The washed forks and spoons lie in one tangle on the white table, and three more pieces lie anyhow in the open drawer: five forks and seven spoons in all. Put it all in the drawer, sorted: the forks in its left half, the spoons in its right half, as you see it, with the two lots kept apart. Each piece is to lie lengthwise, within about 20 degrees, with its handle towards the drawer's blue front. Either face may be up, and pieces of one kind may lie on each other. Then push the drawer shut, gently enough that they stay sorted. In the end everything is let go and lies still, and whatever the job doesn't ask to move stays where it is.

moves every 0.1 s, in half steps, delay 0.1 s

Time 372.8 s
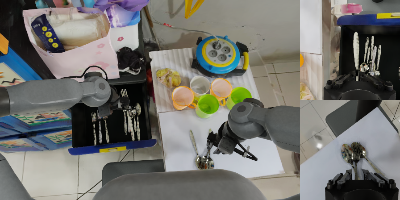C569 R559734291493599488413500550023e621595264 L478745338531595509406532485007e395621297

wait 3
L488518503500500502493e504506504
L458570512498498508493e515526515
L419634516495498516493e531552531
L380680511493500524493e542574538
L352698505495506530493e550588536
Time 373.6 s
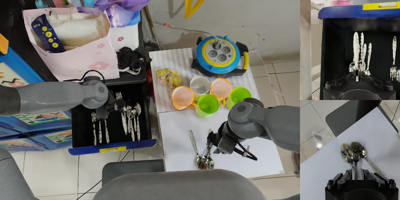C569 R559734291493599488413500550023e621595264 L464769340521597507404522485007e399629301

L346692493495512532493e551594530
L355664485495516530493e549590522
L385622487497516522493e541572512
L428570495499510514493e526544507
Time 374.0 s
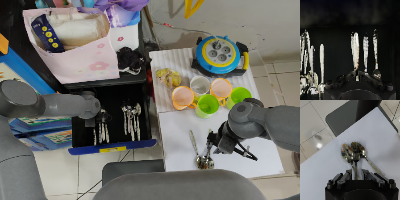C569 R559734291493599488413500550023e621595264 L436802337503600502400503495007e408645306

L470526501500504506493e510518502
L498504504
L504500502
hold
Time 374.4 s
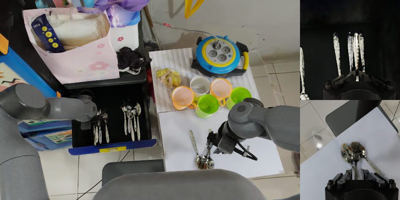C569 R559734291493599488413500550023e621595265 L432806337500600503400500497007e410649306

L504498502
L502498502
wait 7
R500506500500500500495 L502500500500500500514
R500512502500500500495 L502500500500500500510
R500514500 L500500500500500500507
R500514500
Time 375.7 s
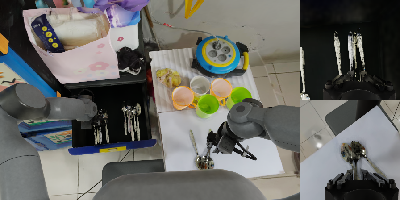C569 R559736292493599488413500550019e621596266 L432806337500600503400500497016e410648306

R498518500e510526508 L500488500
R498522500e510528510 L500478500e504474506
R496516496 L498482500e506478506
R498514496 L498484496
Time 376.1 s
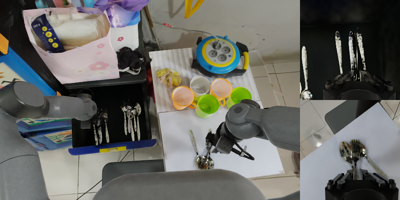C569 R558740292493599488413500550019e622600268 L432802338500600503400500497016e410645307

R500514498 L498482494
R500514496 L496480496
R498512496 L496484496
R498508498 L496490496
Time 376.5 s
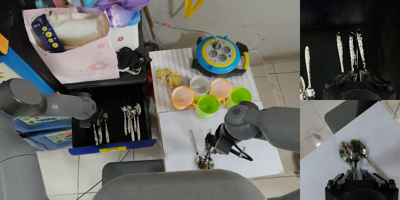C569 R558742292493599488413500550019e622601269 L433798337501600503400501497016e409642307

R500506498e506512500 L496490496
R500506500e506512500 L494488496
R500506498 L496488496
R500506498 L496490496
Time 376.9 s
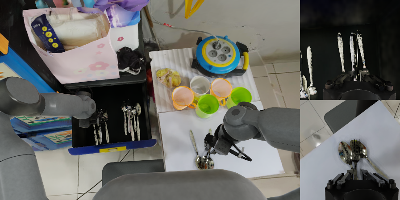C569 R558743292493599488413500549019e622603270 L433796337501600503400501497016e409640307

R500506498 L496492496
R500506498 L494492496
R500504498 L494492496
R500504498 L494492496
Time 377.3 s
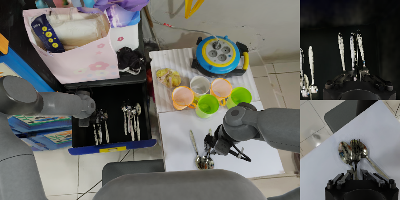C569 R558744291493599488413500550019e622603271 L433794337501600503400501497016e408638307

R498504498 L496492496
R498506498 L496492496
R500506498 L496490494
R502504498 L494490496
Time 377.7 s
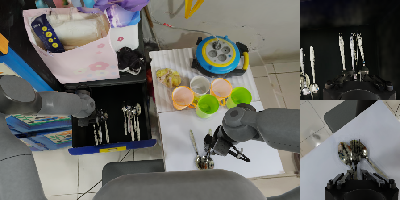C569 R558745291493599488413500550019e622604272 L433792337501600503400501497016e408636306

R500504500 L494492496
R500506500 L494492496
R500504498 L496496494
R502504498 L496500496
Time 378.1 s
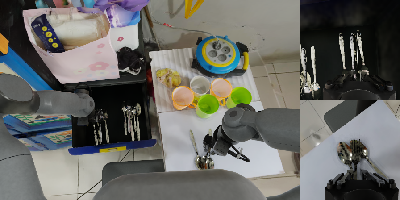C569 R558745291493599488413500549019e622604272 L433790337501600503400501497016e407635306

L496502496
L494502496
L496502496
L496502496
L496502496
L496502496
L496502496
L496502496
L498502498
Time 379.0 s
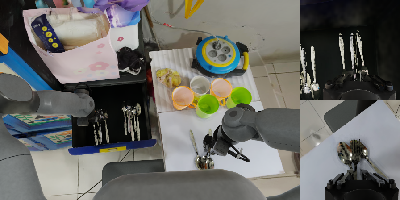C569 R558745291493599488413500549019e622604272 L432791337500600503400500497016e407635306

L498500498
hold
R502504498500502500481
R502504498500502500481
R502504496498500500490
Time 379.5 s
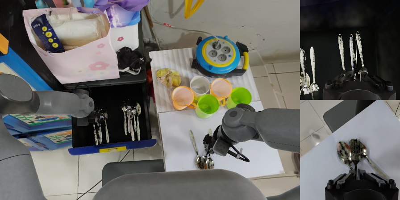C569 R558746292493599489413499550007e622604272 L432791337500600503400500497016e407635306

R502502496498500500494
R502502496500500500494
R502502496500500500494
R502502496
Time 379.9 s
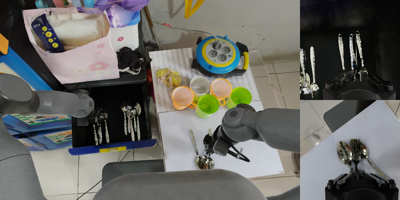C569 R558746292493599489413499549007e622604272 L432791337500600503400500497016e407635306

R502502496
R502502496
R502502496
R502502496
R502502496
R502502496
R502502496
R502502496
R502490498
R502480498
R496472500
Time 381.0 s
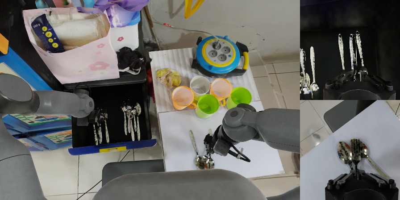C569 R558744292493599488413500550007e622603271 L432791337500600503400500497016e407635306

R494470502500496500494
R492470502502494500494
R492470504502494500494
R492470502502494500494
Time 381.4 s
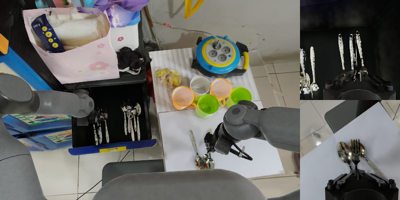C569 R557739292493599489412499547007e622600268 L432791337500600503400500497016e407635306

R492468504
R492476500502496500494
R490488502502494502494
R490496498502492500494
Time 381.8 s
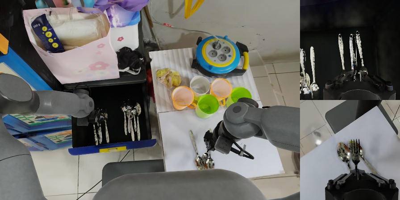C569 R556734293493599490410499544007e622598266 L432791337500600503400500497016e407635306

R488498501502494500494
R488498497502494500494
R488498499502494500494
R488498499502492500494
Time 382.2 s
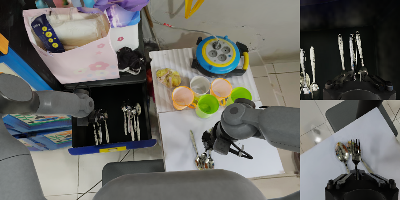C569 R554734293494599492409498540007e621598268 L432791337500600503400500497016e407635306

R490498498502492500494
R488498497502494500494
R488498499502494500494
R488498499502492500494
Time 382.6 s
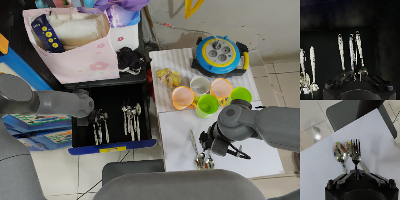C569 R552734293494600493407497537007e620597270 L432791337500600503400500497016e407635306

R490498498502494500494
R490500496500494500494
R492500496
R496498498
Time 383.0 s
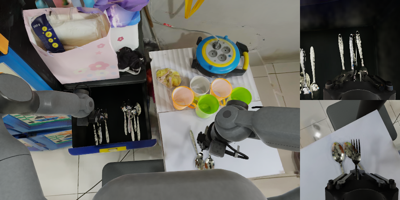C569 R550734293495600494406497534007e618597271 L432791337500600503400500497016e407635306

hold
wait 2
R496500500502494500494e498502504
R488502503506484494494e487504525
R474506503508470490494e472512553
